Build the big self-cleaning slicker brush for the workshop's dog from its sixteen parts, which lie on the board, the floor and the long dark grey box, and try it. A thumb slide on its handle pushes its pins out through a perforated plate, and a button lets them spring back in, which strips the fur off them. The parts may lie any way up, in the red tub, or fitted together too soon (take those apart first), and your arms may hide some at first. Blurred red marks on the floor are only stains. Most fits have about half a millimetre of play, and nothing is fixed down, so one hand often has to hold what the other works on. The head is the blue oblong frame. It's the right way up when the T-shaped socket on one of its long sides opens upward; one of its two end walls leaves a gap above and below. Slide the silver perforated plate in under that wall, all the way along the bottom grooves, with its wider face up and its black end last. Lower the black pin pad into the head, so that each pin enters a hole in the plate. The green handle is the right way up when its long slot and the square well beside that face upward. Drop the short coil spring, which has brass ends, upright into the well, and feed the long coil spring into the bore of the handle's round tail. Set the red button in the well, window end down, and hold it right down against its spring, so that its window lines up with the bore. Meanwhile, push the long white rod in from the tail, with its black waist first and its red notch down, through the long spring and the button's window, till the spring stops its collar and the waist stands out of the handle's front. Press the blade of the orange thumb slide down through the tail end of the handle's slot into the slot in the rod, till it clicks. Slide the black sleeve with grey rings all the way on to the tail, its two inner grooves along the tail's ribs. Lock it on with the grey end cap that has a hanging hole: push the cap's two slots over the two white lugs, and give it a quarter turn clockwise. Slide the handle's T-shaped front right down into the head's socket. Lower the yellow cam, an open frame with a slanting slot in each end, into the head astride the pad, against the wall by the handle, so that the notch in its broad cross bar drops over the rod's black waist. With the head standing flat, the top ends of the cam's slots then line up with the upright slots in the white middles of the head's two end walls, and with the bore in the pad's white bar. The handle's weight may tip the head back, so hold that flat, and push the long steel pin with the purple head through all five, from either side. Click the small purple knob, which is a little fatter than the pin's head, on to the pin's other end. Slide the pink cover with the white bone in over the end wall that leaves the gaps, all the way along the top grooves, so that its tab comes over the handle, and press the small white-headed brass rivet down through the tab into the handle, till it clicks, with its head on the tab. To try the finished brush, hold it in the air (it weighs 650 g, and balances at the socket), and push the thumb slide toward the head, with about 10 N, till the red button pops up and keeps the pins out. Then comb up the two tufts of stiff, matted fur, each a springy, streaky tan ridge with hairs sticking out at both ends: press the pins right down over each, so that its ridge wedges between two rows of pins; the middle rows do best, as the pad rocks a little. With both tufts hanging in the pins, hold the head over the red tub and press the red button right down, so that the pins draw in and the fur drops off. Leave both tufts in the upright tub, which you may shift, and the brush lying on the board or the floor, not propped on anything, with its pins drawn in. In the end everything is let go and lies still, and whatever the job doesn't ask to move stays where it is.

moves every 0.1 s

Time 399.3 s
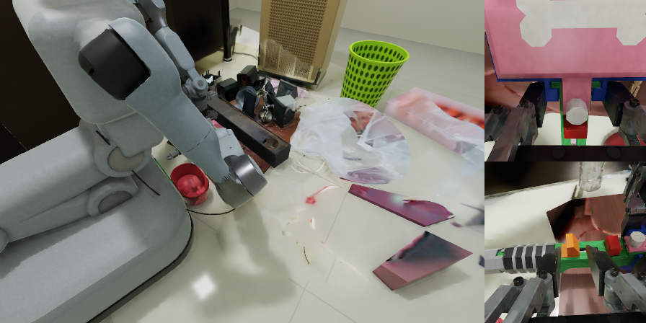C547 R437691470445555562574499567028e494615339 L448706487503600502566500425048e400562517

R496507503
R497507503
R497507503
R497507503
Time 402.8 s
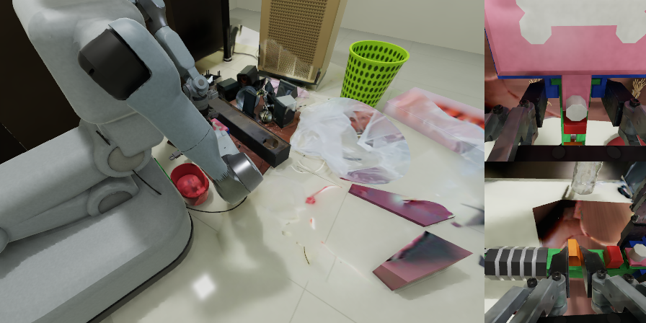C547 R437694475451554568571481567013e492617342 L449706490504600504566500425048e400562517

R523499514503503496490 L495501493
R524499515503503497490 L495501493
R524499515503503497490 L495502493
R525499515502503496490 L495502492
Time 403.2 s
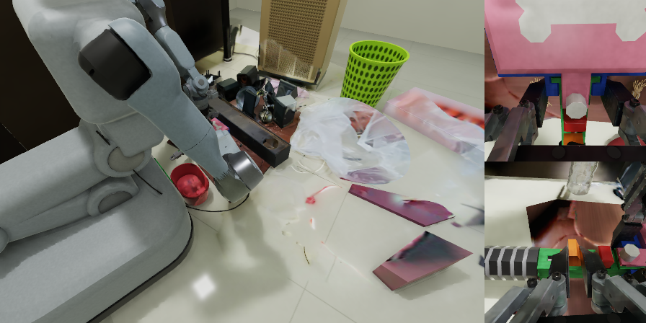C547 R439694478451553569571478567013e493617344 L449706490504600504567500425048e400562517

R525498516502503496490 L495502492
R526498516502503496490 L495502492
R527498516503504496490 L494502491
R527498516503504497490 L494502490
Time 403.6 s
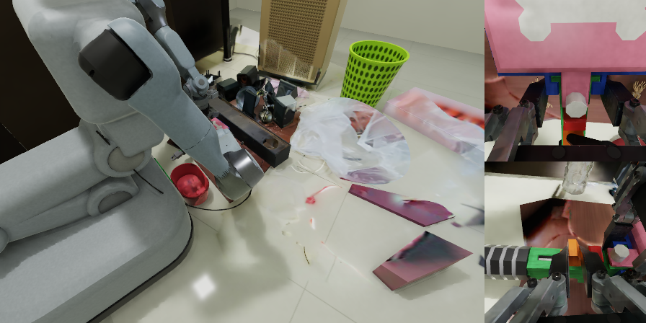C547 R441694480452553570570475567013e493617346 L450706490504600504567501426048e400562517

R527498516502504497490 L494502490
R528498517502504496490 L494502490
R530498517503504496490 L493502489
R522498510502504497490 L493502488
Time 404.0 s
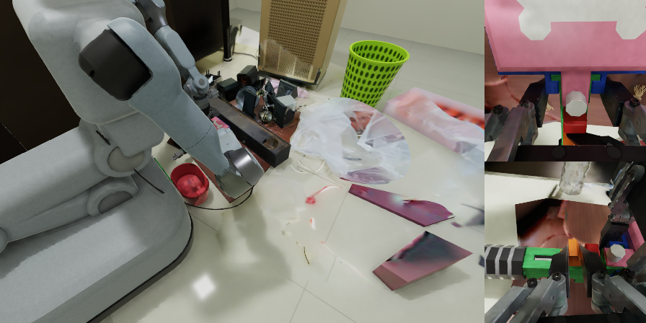C547 R442694482452553570569473567013e493617347 L450706492504600505567501426048e400561517

R515498503500504499490 L492502486498501502490
R515498503500504499490 L491502485498501502490
R512498501500504499490e497502493 L492503487498501502490
R509498499499504500490e496502492 L492503488497501501490
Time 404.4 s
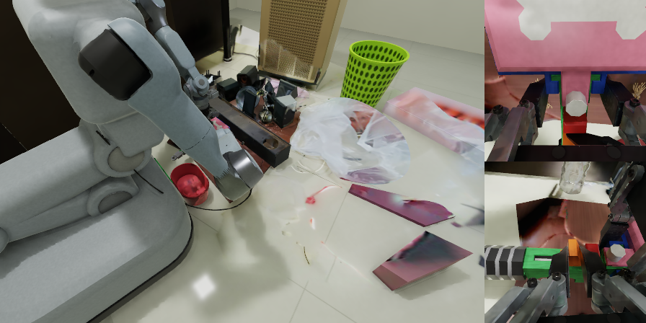C547 R442694480453554570571475566013e493618345 L450706490504600505567501425048e400562517

R506498498499503500490 L492503489
R507498501 L493502493
R507498502 L495502495
R505498501500502500490 L495502496
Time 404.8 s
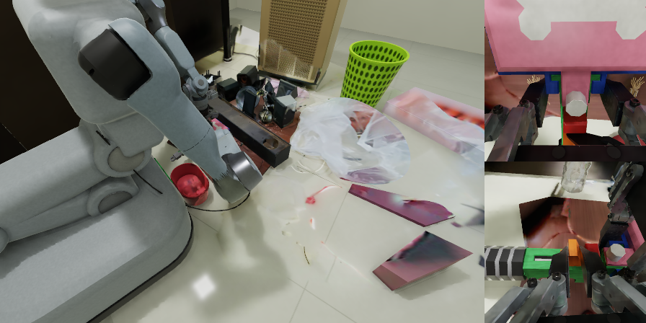C547 R441694479454554570571476566013e492618344 L449706489504600503566500425048e400562517

R503498499 L495502496
R502498498500501501490 L496502497
R501498498 L497502499
R502498499 L498501500
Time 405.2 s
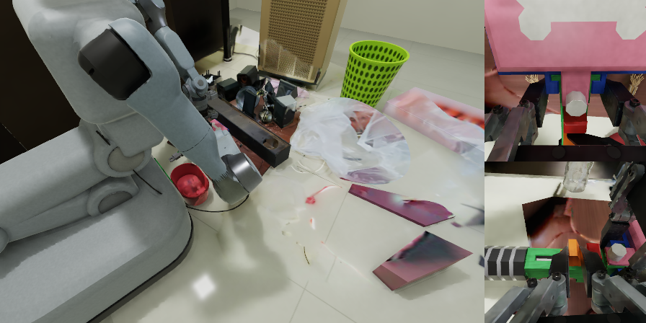C547 R440694478453554570572477566013e492618343 L449706487503600502566499425048e400562517

R503498501 L498501501
R504498502 L498501501
R504498503 L498501501
R504498503 L498501501
R504498502 L498501501
R504498503 L498501501
R504498503 L499501501
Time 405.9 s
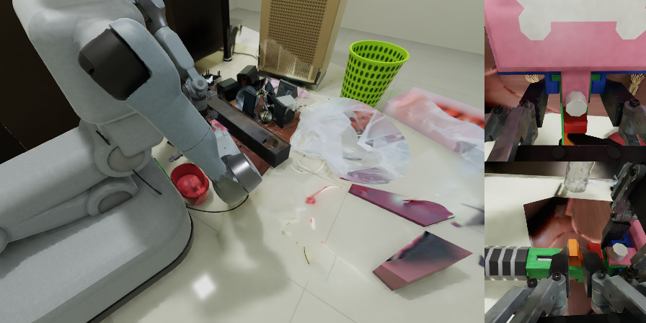C547 R440694477453554570572477566013e492618342 L448706487503600502566499425048e400562517

R505498503
R505498503
R505498503
R504498503
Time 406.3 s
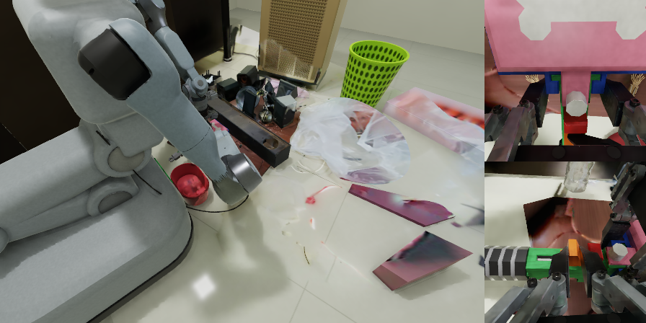C547 R440694477453554570572477566013e492618342 L448706487503600502566499425048e400562517

R504498502
R503498502
R503498502
R501500501
R498501500
R497502499499500500490
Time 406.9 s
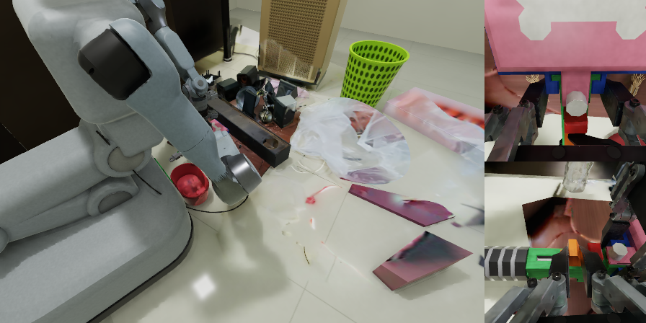C547 R440694477454554570572477565013e492618342 L448706488503600502566500425048e400562517

R498501499499500500514
R499500500500500500508
R499500500500500500505
L502499501
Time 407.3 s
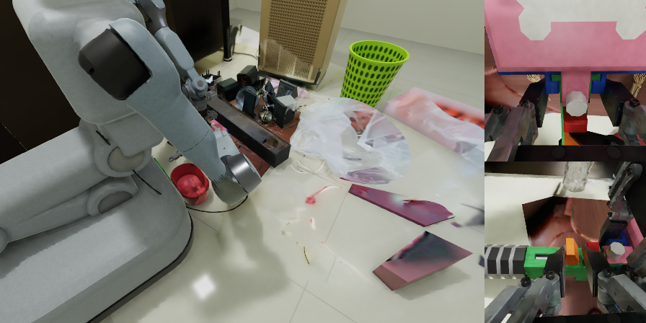C547 R440694477454554570572477565020e492618341 L448707487503600502566500425048e400562517

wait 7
R504493491
R510486482
R515489477500501504540
R514493477500502507540
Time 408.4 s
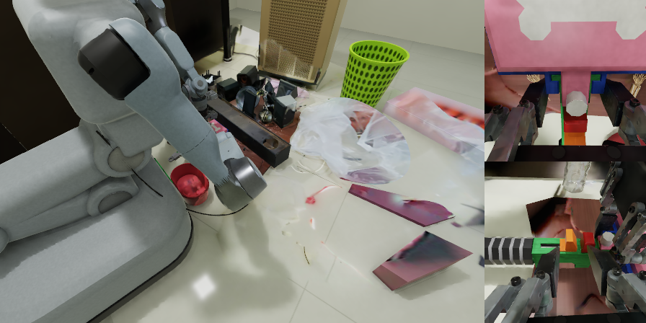C547 R445691471453553571574479564041e494615335 L448706488503600502566500425048e400562517

R514505477499504511529 L493499501500508501490
R513511479499506514510 L486499502500515501490
R515518479498507514500 L480499502500518502490
R516519478497506514500 L479499502500518502490
